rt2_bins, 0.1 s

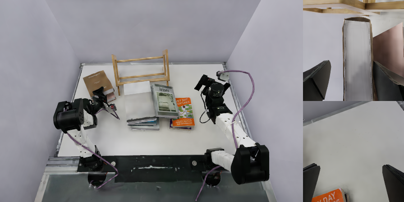R 379 -311 228, 95 -24 -22, -28 -94 -19, 86. L 421 308 100, 86 -50 -13, -21 -10 -97, 61. Camera -171 8 956, 52 0 -85, -1 -100 0

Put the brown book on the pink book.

0 128 128 128 128 128 128 0 127 127 123 120 144 128 65
